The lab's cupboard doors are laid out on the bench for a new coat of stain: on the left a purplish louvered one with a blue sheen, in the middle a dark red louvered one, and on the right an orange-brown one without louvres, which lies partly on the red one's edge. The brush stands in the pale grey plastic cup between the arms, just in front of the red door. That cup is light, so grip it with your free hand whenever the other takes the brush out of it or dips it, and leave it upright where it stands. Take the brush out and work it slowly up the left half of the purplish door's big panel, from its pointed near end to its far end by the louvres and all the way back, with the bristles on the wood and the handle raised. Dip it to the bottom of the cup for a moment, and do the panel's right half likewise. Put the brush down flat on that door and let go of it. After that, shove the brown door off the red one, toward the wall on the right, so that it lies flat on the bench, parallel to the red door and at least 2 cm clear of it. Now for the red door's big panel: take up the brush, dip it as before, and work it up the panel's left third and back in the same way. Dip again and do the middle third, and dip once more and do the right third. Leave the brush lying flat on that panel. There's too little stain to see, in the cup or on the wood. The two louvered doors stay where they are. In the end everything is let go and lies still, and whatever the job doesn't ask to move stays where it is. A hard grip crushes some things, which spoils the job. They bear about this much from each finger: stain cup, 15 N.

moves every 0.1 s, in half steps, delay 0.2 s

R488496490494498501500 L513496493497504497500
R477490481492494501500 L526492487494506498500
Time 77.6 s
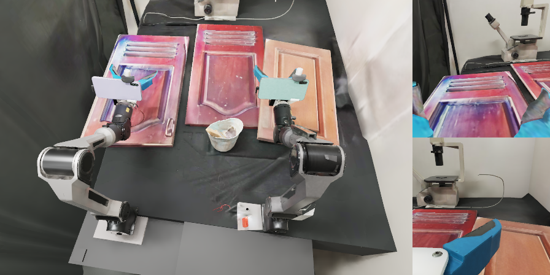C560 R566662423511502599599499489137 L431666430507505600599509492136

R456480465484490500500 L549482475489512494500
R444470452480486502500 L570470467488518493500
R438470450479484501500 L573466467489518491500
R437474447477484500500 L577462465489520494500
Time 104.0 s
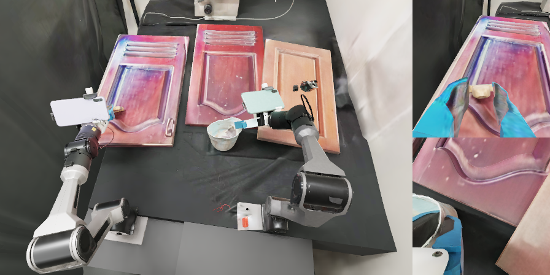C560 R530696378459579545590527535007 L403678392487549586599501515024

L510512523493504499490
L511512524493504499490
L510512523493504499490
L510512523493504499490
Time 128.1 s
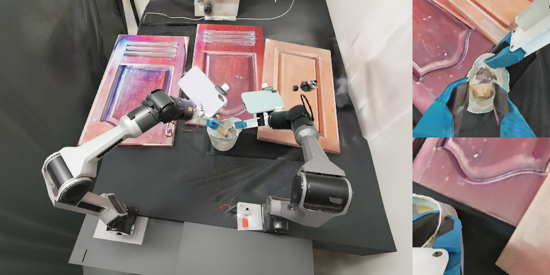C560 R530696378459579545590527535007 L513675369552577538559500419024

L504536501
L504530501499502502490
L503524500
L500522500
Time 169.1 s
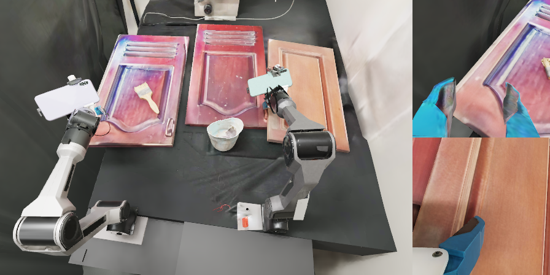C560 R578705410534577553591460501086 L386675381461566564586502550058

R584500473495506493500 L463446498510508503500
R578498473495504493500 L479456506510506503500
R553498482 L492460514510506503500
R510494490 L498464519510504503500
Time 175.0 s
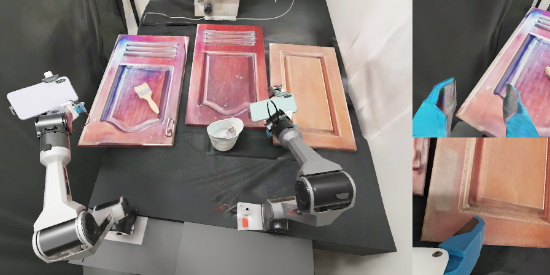C560 R577706375539582542591458499086 L379667380464563569589501547058

R506528499
R510522500
R523514503
R533510506
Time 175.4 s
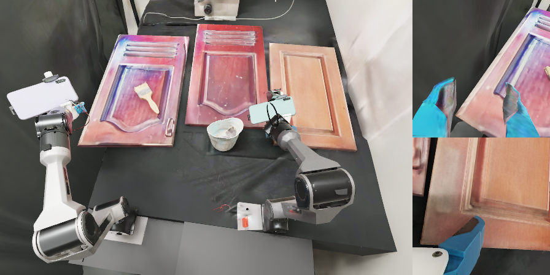C560 R577709376538581544591458499086 L379667380464563569589501547058

R542508506
R542508508
R544506510
R555502508
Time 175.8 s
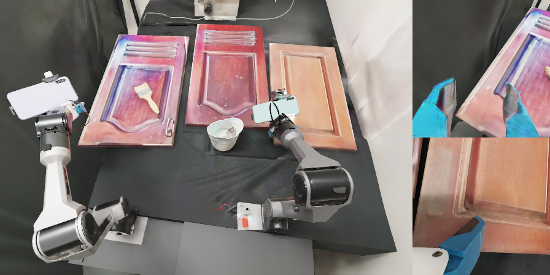C560 R581709378537582544591459499086 L379667380464563569589501547058

R558500508497500495500
R556498507498500493500
R545498508
R536498506
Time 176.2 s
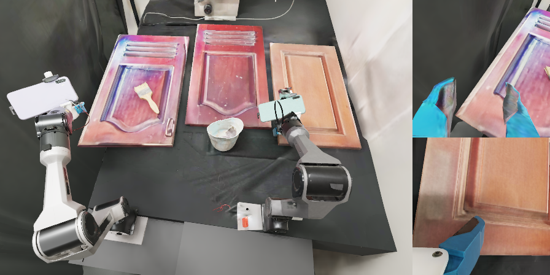C560 R587710379537582543591459500086 L379667380464563569589501547058

R514496501
R498492496
R482476491
R470460486
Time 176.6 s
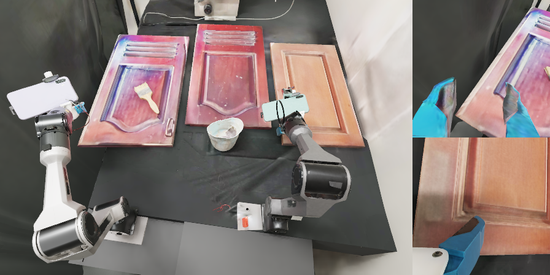C560 R588710379538582543591458500086 L379667380464563569589501547058

R472436490
R479424491
R488434493
R493450492
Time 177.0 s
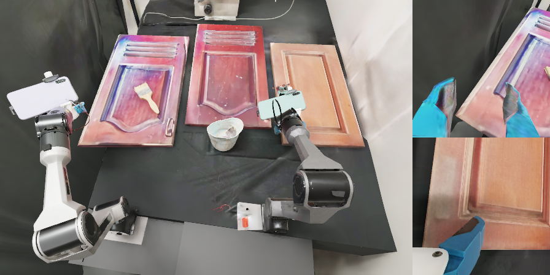C560 R584700379539581544590456500086 L379667380464563569589501547058

R498474493
R501490493
R501496496
R501498496
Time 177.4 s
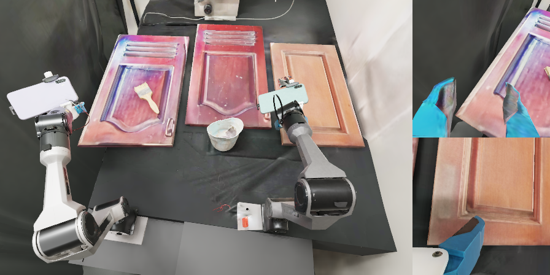C560 R584695378539581543590457500086 L379667380464563569589501547058

R503498497
hold
hold
hold
hold
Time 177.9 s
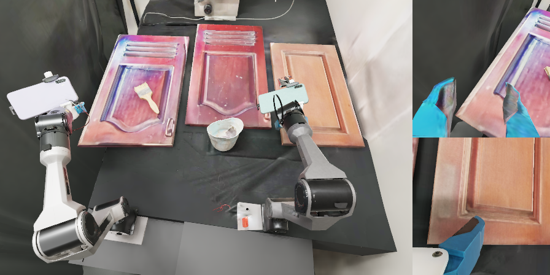C560 R584695378539581543590456500086 L379667380464563569589501547058

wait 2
R494498501498496499500
R489494504498490496500
R480486512499480489495
R470478522501470483495
R465470528502462478494
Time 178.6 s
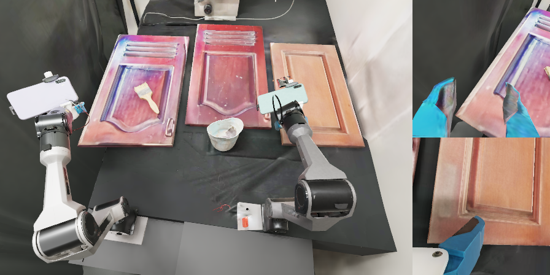C560 R582694378539581544589455504083 L379667380464563569589500547058

R465466531501456473500
R465466531501454473494
R464466532503454471500
R462466534504454473494
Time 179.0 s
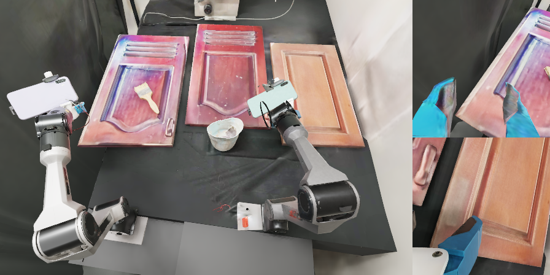C560 R575689382537576554579444525075 L379667380464563569589500547058

R460466537504454473500
R460466537504452473489
R458466536503452471490
R458464536504452473495
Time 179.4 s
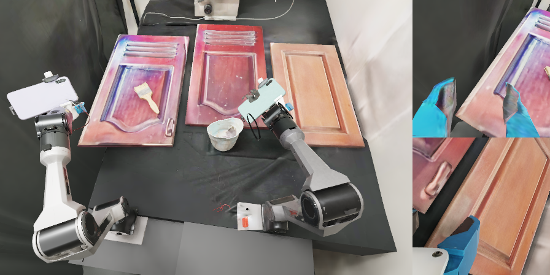C560 R569686386533572561565435540066 L379667380464563569589500547058

R457464537504452473500
R451462538506452474500
R445460540506452474500
R436460541506452474500
